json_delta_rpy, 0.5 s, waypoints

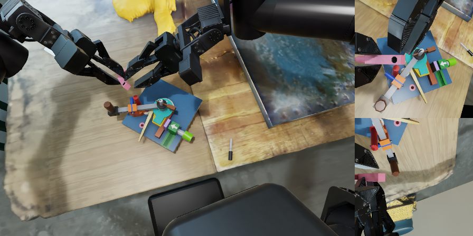R 465 91 231, -2 83 -56, 36 53 77, 30. L 498 133 204, -13 -45 -88, -50 80 -33, 16. Camera 170 38 709, 31 -8 -95, -25 -97 0

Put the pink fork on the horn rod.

{"right": {"position": {"x": -2.1, "y": 19.0, "z": -13.1}, "rotation": {"roll": 0.0, "pitch": 0.1, "yaw": 0.1}, "grip": 0.30}, "left": {"position": {"x": 0.0, "y": 0.0, "z": 0.1}, "grip": 0.00}}
